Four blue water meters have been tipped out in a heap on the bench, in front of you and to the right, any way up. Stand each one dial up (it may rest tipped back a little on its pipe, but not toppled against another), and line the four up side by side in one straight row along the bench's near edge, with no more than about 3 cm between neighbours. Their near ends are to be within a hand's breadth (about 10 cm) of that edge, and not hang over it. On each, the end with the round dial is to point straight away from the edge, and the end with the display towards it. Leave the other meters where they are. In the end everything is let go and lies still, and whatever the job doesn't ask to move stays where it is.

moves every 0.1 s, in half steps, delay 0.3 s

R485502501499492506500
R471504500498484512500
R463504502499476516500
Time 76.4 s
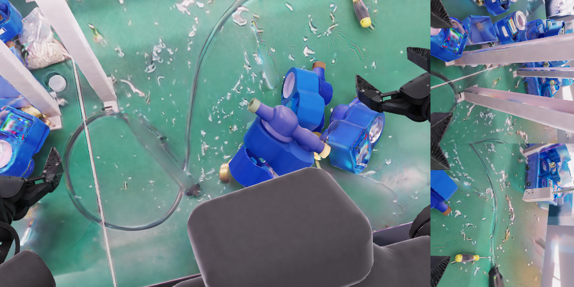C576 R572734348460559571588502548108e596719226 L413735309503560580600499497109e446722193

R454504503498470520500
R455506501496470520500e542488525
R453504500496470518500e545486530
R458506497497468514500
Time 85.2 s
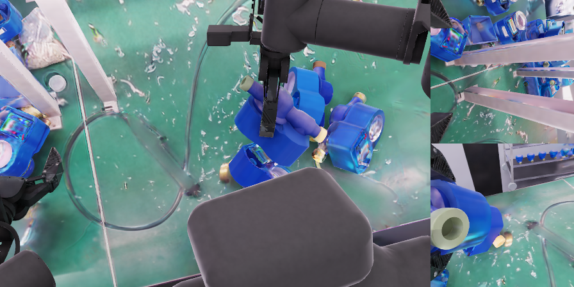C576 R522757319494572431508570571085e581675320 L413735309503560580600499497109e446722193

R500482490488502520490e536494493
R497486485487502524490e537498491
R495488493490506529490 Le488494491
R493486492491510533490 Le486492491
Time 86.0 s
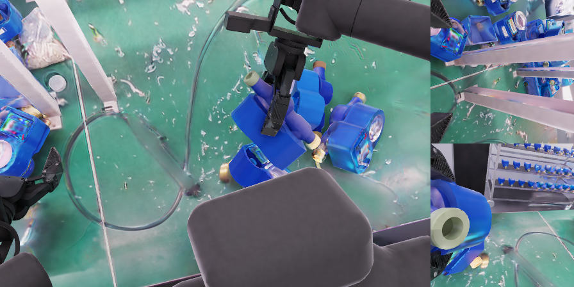C576 R518748316470558424488576563085e594676316 L413735309503560580600499497109e445721192

R476478497501518533490
R476478499503520533490
R475476503503524533490 Le488492489
R474476505504526529490 Le488492489
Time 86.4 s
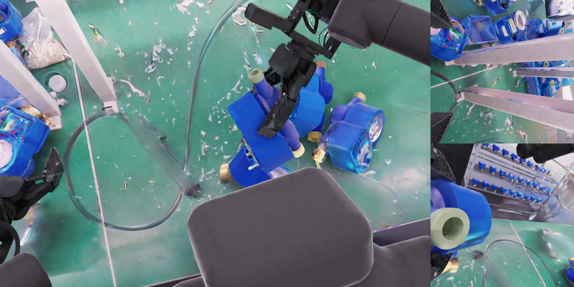C576 R513743316448547429475572565085e604680310 L413735309503560580600499497109e445721192

R474476509503526527490 L496502497
R474474509503526527490
R475474513503530527490 L504500501
R477472514501532525490 L504500501
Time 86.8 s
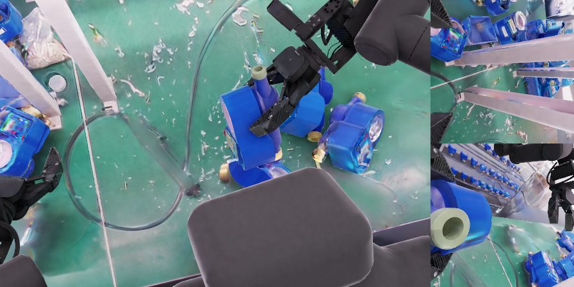C576 R507738318427535441472563572085e613683302 L412735309503560580600499497109e443720191

R478474516499532522490
R480474518499532522490e523520458
R481474521497534522490e521520457 Le486492489
R483474521496536520490 Le486490489
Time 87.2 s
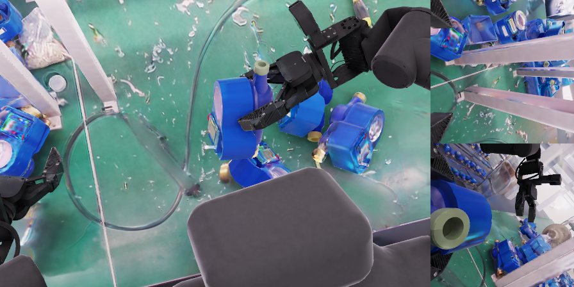C576 R501732322409520463480557580085e620686293 L413735309503560580600499497109e443720191

R487476522494534517490 L502500500501504506500
R487476522492534517490 L515500507504508511500
R489478524490536516490 L529502510505512517500
R491480523488534516490 L534500513506514522500
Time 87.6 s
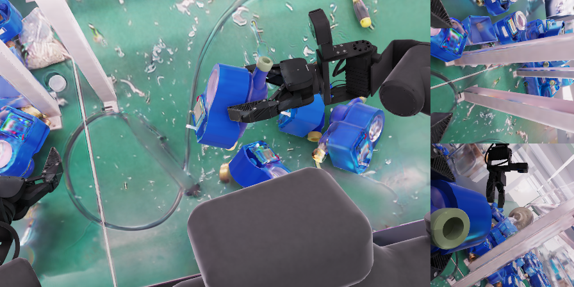C576 R498729327402509484492557582085e624688287 L413735309503560580600500497109e442719189

R495484523487534514490 L538500512505516524500
R493482523487534514490 L539500510507516524500e474464460
R492480519485532515490 L541500509508516522500e476462460
R492484519481532514490e491534463 L542504505506516522500
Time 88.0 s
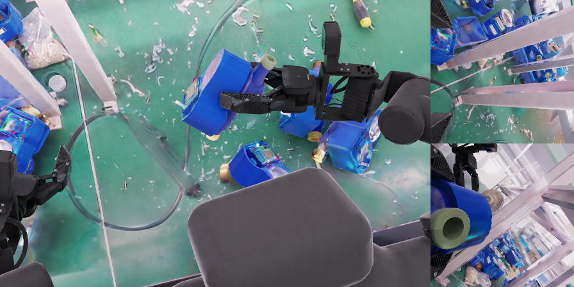C576 R496726334401500510508563577085e625691281 L417734311501556583598515489109e441715184

R496488520479532512490e491536463 L542502505508514522500
R498488518479532512490 L542500505508514522500
R498490518477530512490 L540502502508514522500
R497494514477528512490 L540500502510514522500
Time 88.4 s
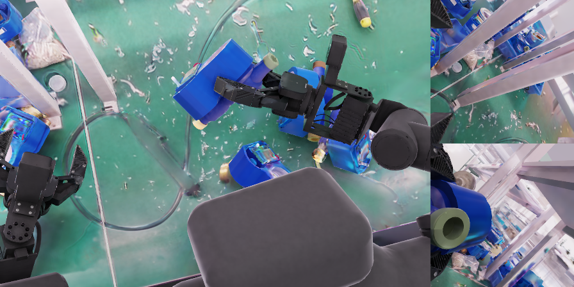C576 R496726340407497537523575563085e625696275 L424733314499550586590538479109e436708177

R500494512476526509490 L541506498510514520500
R500498512474526509490 L539506498510514520500
R498498510474524509490 L536508495508512520500
R497502505472522508490 L538506496508512520500
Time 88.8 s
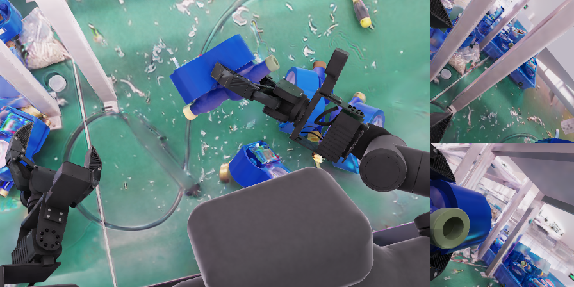C576 R497728345418503557531586541085e622702270 L431731315499543590578556474109e432702173

R498504502470520508490 L538506496510514520500
R498502502470518508490 L536506493510514519500e485482493
R494504499470516506490 L535510491510512519500e489484494
R494504499468516506490e472530478 L535508491512512519500
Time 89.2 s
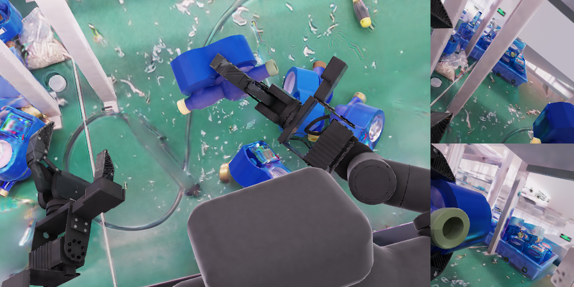C576 R498732347427514567534592518085e619706267 L437731315500537593566570472109e428698171

R491506492468514506490e472530480 L535510489510514519495
R490506490468512506490 L533510488510514519495
R490508488466508505490 L531508486510514519493
R488504489466508507490 L531510486510514519495
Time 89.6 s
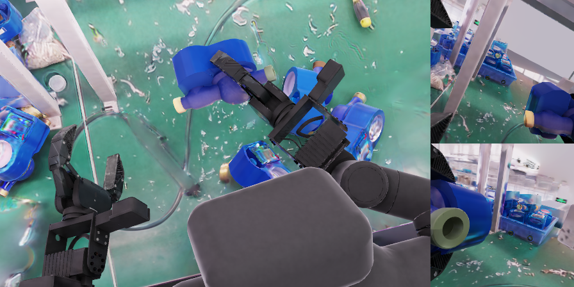C576 R499738346436533569533593486085e614711264 L445731313505529596546584472108e424694170

R488500489468506506490 L530510484510516519495
R483502484468504506490 L530510482511516517500
R481502482466502505490e469520500 L528512481511516517500
R482500480466500505490e467520501 L529512479511516517500
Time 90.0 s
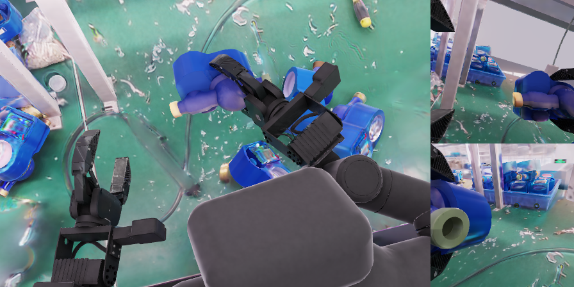C576 R498745342439552560531585458085e610714264 L452732311512522597527593475101e420692171

R480498477468498506490 L527512477511516517495
R481500476466496505490 L528514475509518516495
R481502476467494503490 L526514475509518516494
R483500476467494503490 L526514473509518514500
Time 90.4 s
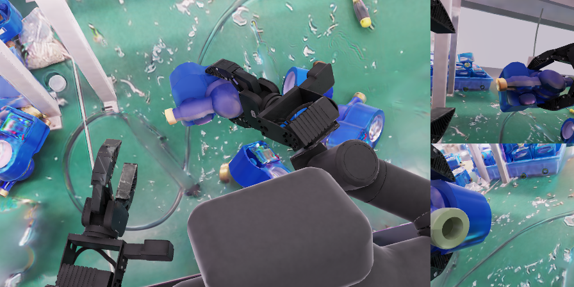C576 R496749337439564546529573438085e605717265 L458734308520517596511597481099e417689172

R481498472466492505490 L527516469507520514495
R479498471466490505490 L525516466507522514500
R482496470469488504490 L524516462507522514500
R480492467468486506490 L523516460505522513500
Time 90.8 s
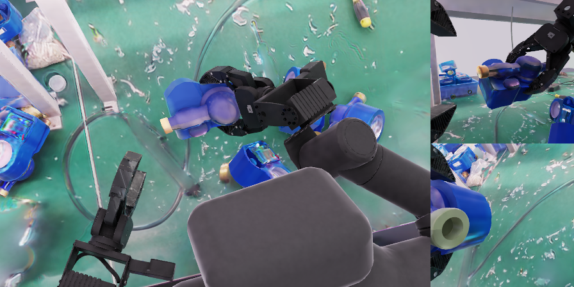C576 R493752329436574521532551420085e600718269 L465737301533514593491599488093e412686174

R482492468470484506490 L522514462502522511500
R485492474476486505490 L519512467501518506500
R486490479481490504490 L514508472501514504500
R489492485491494502490 L505502485500508500500
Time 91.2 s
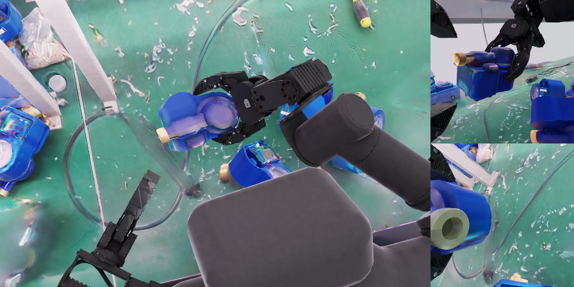C576 R491753323433574498538532413085e597719272 L471741294545516588478597494090e408683176

R491492486493492503490e504490519 L506500501
R492492482489490504490e504490521 L510500510501502496500
R497496487492492500490 L512500511
R499498487494494501490 L508498510501502496500
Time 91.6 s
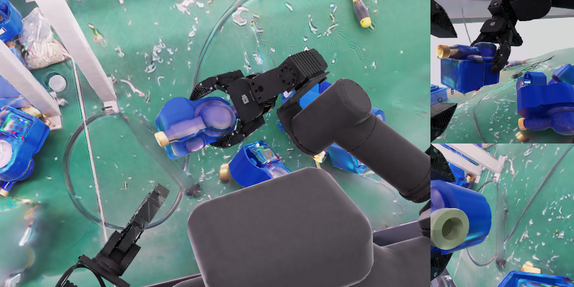C576 R489752319432572486543523412085e595719275 L474743290552518583472596497090e405680178

R495494485493494503490 L507498508
R493494484493494503490 L506496509
R492492488493494503490 L507498508499502496500
R491492486493492503490 L507498508
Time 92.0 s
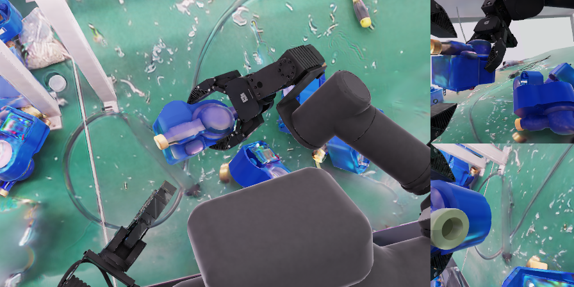C576 R489752317432570479546518413085e595718278 L477744291554519582471596497090e406683179

R492492488495494503490 L503496507
R492492490 L499494504
R494494491 L498494502
R494494491 L498494502
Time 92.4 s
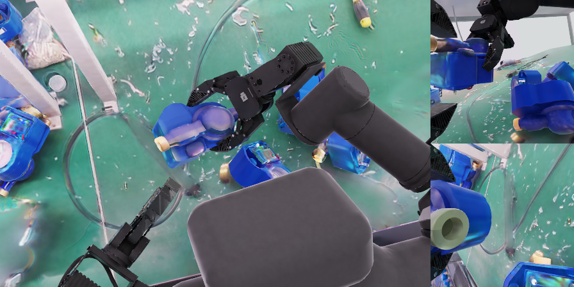C576 R489752316433569474548514413085e594717278 L479745293555519581470595498090e406685180

R494494491 L498494502
R494494491 L498494502
R495496493 L498496502
R497498495
R496498497
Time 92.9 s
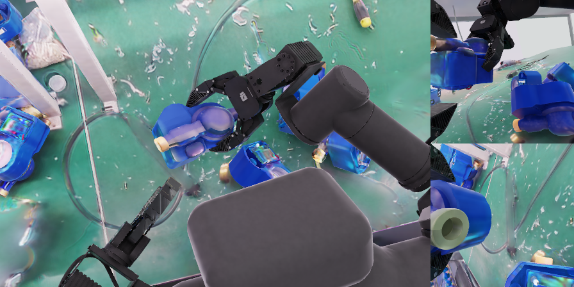C576 R488751316432568473549514414085e594718279 L479745293555519581471596497090e406685180

hold
hold
hold
hold
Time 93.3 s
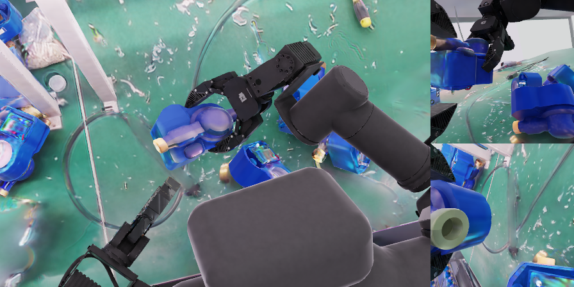C576 R488751315432568472549514414085e593718279 L478744293555518581472596497090e406685180

L497484526504500501514
L491470551508500500514
L494476540508500500511
L509492543504500501508
L527502555502500500505
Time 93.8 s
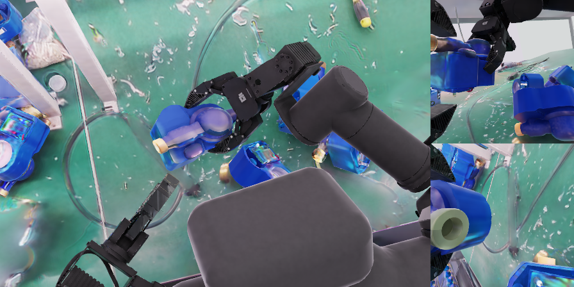C576 R488751315432568472549514414085e593718278 L478743296555517582473596499096e406687181

L522496543
L524500540
L535510550
L535504550
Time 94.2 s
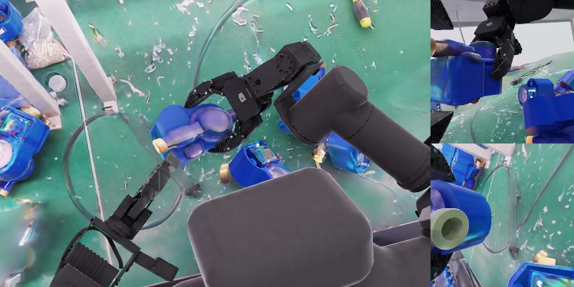C576 R488751315432568472549514414085e593718279 L480741306555514582472596502106e409694185

L528502541
L522504531
L519504524
L512502513500500500488
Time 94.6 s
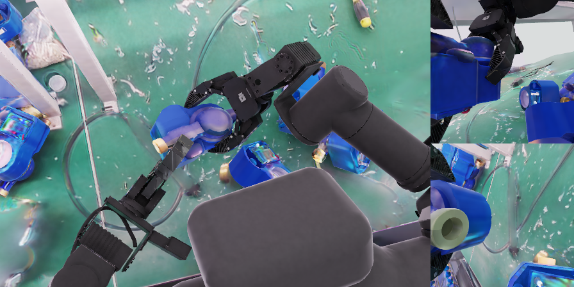C576 R488751315432568472549514414085e593718279 L486742314555514582472596502107e414703190

L505500503500500500488
L502502498500500500491
hold
hold
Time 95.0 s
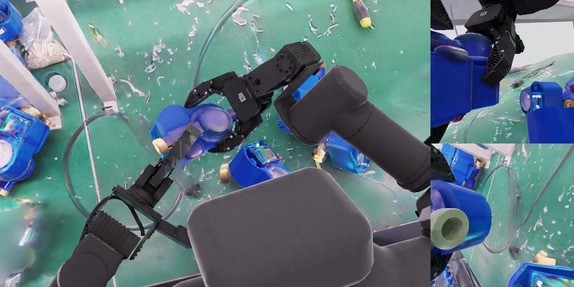C576 R488751315432568472549514414085e593718279 L488742319555514582472596502103e416708193

hold
hold
L502500500500500500460
L500500500500500500460
L502498500500500500460
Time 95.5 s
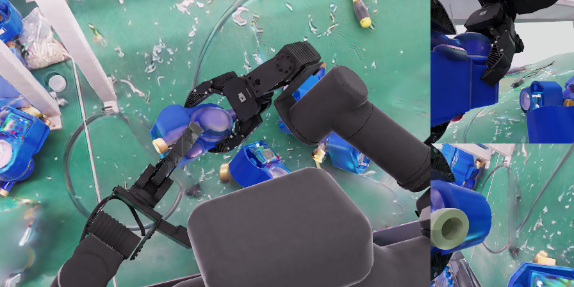C576 R488751315432568472549514414085e593718279 L489743318555514582472596502097e417708193

R499500494 L502496498500500500460
R499500494 L502498498500500500460
R499500496 L502498500500500500460
R499500496500500500524 L504498501
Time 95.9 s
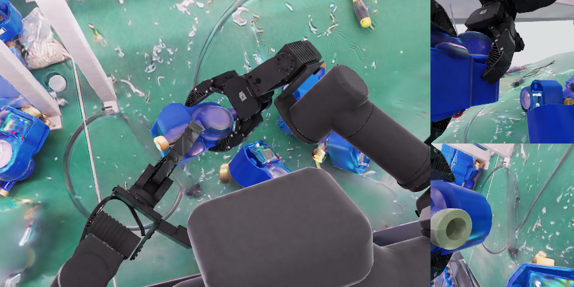C576 R488751316432568473549514414085e593718279 L488743319555514582472596502091e417708193

R499500496500500500524 L504498501
R500504498500500498521 L502494500
R504510501500500498510 L501484504
R505510503 L499484506
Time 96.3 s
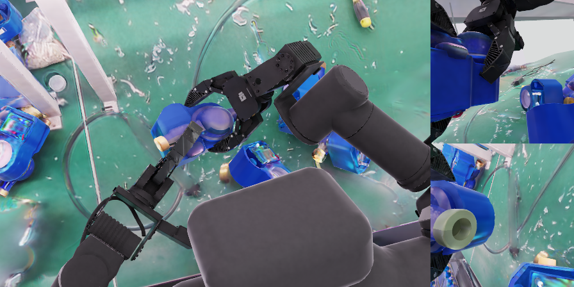C576 R488750315432568472549514414092e593718279 L488744318555516582471596501091e417708193

R505508503 L497486505
R506506501 L497490505
R504504501 L497494504
R519488508 L500496502
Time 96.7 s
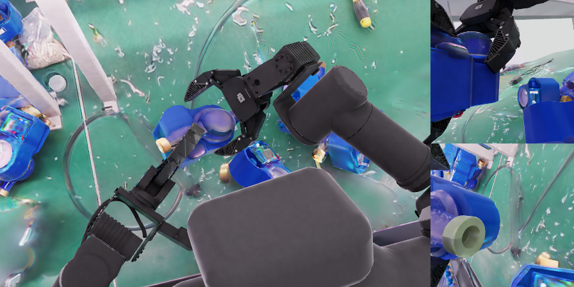C576 R487750315432568472550515414108e593718279 L489744318555516582471596501091e417708193

R534472513 L500496502
R547458520
R547456520
R541462519
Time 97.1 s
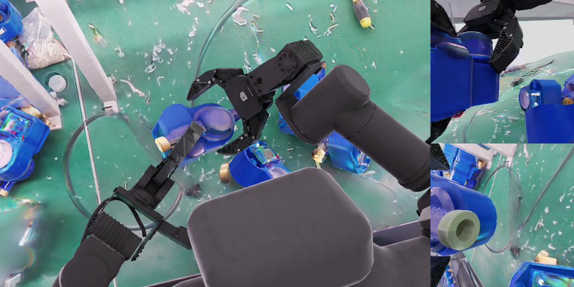C576 R489748315432568472549514414108e594717279 L489743318555515582472596501091e417708193

R524478511
R520482510
R521478508
R522478511
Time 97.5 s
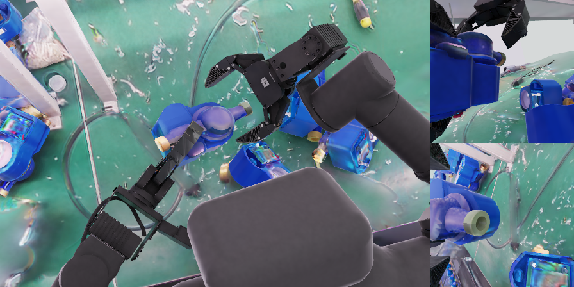C576 R497741319432568472549514414108e599715280 L489743318555515582472596502091e417708193

R519482508
R515486507
R513488505
R511488504
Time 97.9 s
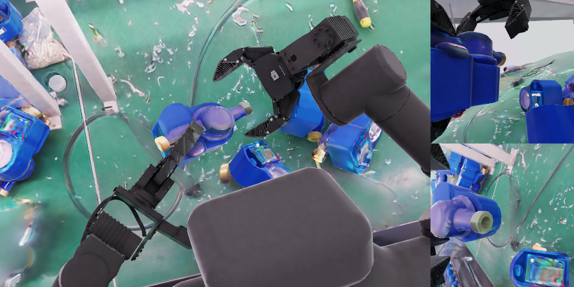C576 R501737320432568472549514414108e601713281 L489743318555515582472596502091e417708193

R511490504
R509490504
R509490504
R507492504
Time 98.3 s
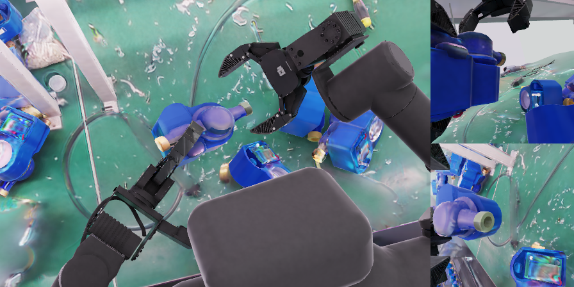C576 R503735321432568472549514414108e602712281 L489743318555515582472596502091e417708193

R506496501
R504498501
hold
hold
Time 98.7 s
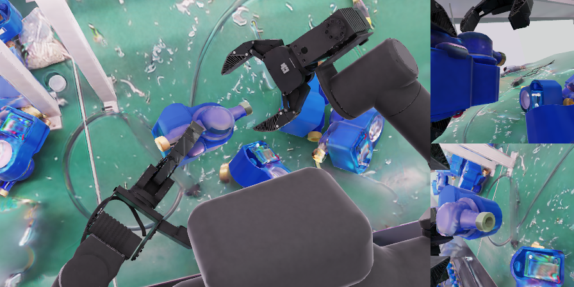C576 R504734322432568473549514414108e603712281 L489743318555515582472596502091e417708193

L500490500
L500478500
L496482497496500491490
L495492493491500484490
L496500491490500481490
L496502491488500477490
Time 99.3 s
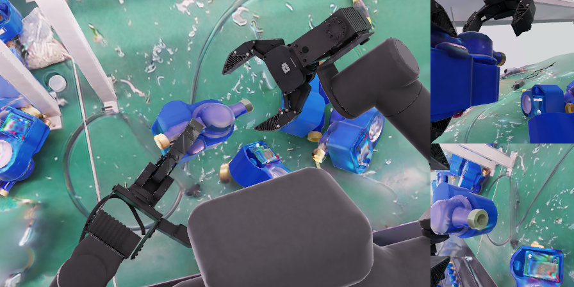C576 R505734322432568473549514414108e603712281 L488739319555513582475597501091e416707193

L492508490485500472490
L490516490483500472490
L490518490484500470490
L490516488484500468490
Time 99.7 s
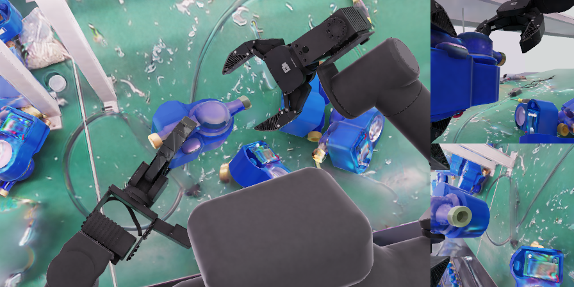C576 R505734322432568473549514414108e603712281 L488737318557510582491599495091e415706192

L490516488485500466490
L492514488483502466490
L494514491482502468490
L494510491485500466490
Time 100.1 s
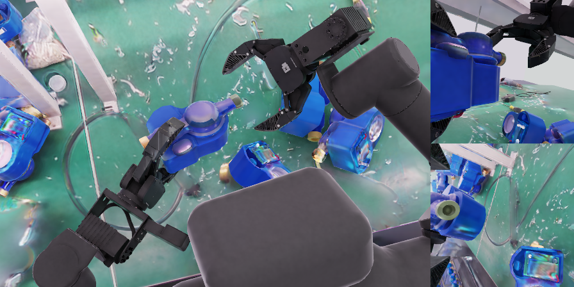C576 R505734322432568473549514414108e603712281 L485738317557503582518597483091e415706192

L497512487485500466490
L499512485485502466490
L499510485485502464490
L499508487485502464490
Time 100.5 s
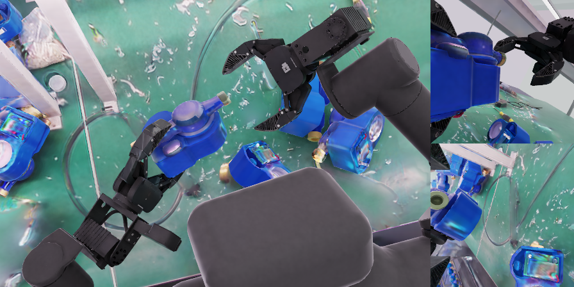C576 R505734322432568473549514414108e603712281 L482740316557499582539588474091e415707193

R497502495505502503500 L499508485485502464490
R494506489513502507500 L499508485485504464490
R494514480519504508500 L501510484485504466490
R495516476522504511500 L501508486485504466490
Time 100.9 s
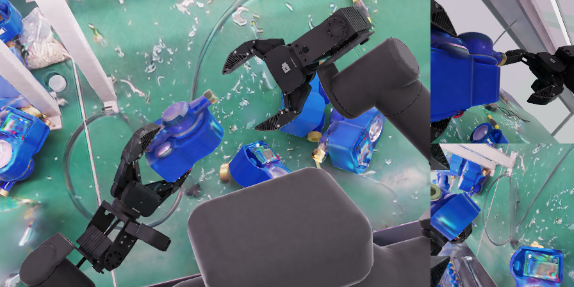C576 R504733322432568473549516414108e604712280 L480741315554494584560572466091e416708194

R496516471524504513500 L503506484485504464490
R496520473524506511500 L503504484485504464490
R494520470522504511500 L504504482487504465490
R494518468522504513500e515506419 L501504484487502465490
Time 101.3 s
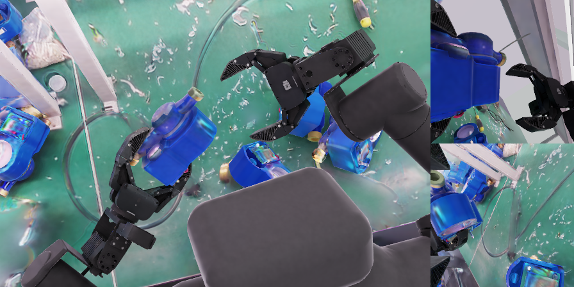C576 R502735319425565488544536418108e609713270 L477743314551490586578547459091e418710194

R496520471524506513500e514502415 L499518484483504466460
R490516467521506515500 L503528476482506468460
R492516468522504513500 L503528478482504470460
R500500500500500500500 L500500500500500500460
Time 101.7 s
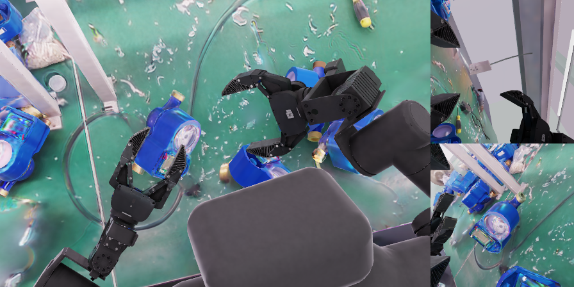C576 R501737315420560502539553425108e613713258 L475740313547483587588523458060e420711195

R500500500500500500500 L500500500500500500471
R492490511511502506500 L496508497495502493486
R498506489 L512518484494506499500
L511518486
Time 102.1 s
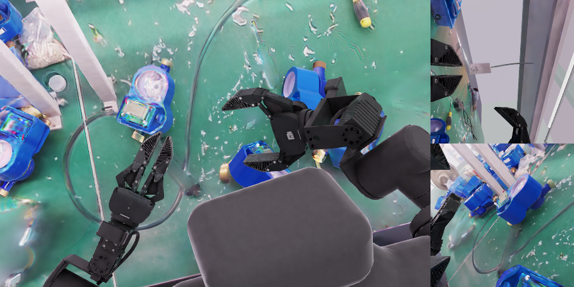C576 R500737314417554510533564431108e615712249 L472739315542481589591508459000e421712195

L511518486
L509520486
L509518486
L506512489
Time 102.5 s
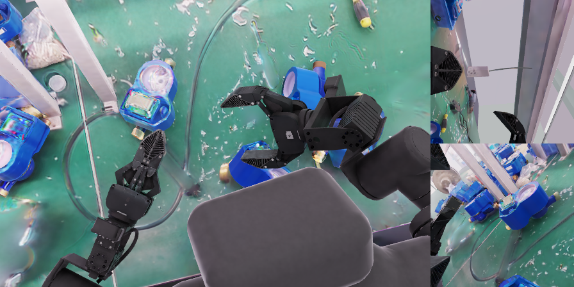C576 R500738312416553510533565431108e615712249 L472739315542481589591506458000e421712195

L506508493
L503506496
L503502496
hold
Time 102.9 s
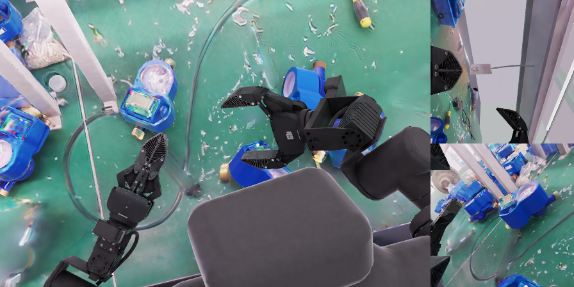C576 R500738312416554510533564431108e615712248 L473741313543483588590506457000e421712194

hold
hold
hold
R498504500508498493500 L475498491498498500500
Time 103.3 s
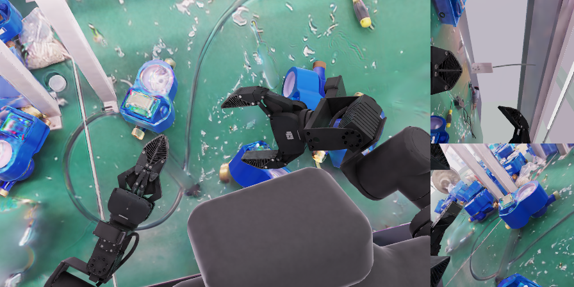C576 R500738312416554510533564431108e615712249 L474742313544483588590506457000e420711194

R496508501515494487500 L451496482496496501500
R492506498517488485500 L435494478493496503514
R496508501520488484500 L431492477492496500507
R496508501519488486500 L435492476492496500505
R494510499520486482500 L444494476493496503516
R494516501525484477500 L443494478493496503517
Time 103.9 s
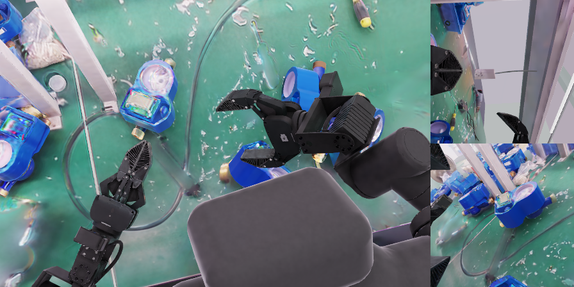C576 R499740313421560512542568439108e615712252 L464741309542486590591505458004e415705191

R491512502527484477500 L448496483494496501531
R492512500527484477500 L456496485496496501523
R492512500527484477500 L460496486496498501533
R490512500527484477500 L458496487496498501524
